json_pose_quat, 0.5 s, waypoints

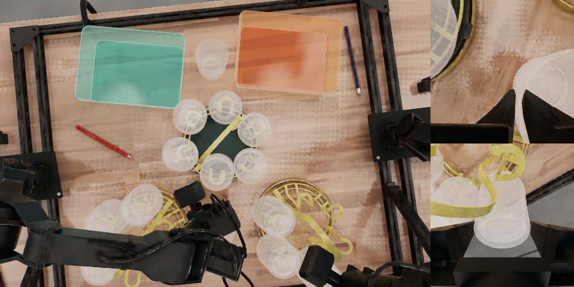R -271 -191 178, -21 26 -94, -62 -78 -8, 71. L -137 28 84, 10 -27 -96, -95 -32 -1, 5. Camera 0 9 799, 4 -1 -100, -11 -99 1
{"right": {"position": [-0.271, -0.191, 0.178], "rotation": [0.091, -0.933, 0.318, 0.143], "gripper": 0.071}, "left": {"position": [-0.137, 0.028, 0.084], "rotation": [0.081, 0.803, -0.579, 0.118], "gripper": 0.005}}

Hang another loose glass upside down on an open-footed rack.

{"right": {"position": [-0.272, -0.191, 0.175], "gripper": 0.057}, "left": {"rotation": [0.081, 0.803, -0.579, 0.119], "gripper": 0.000}}
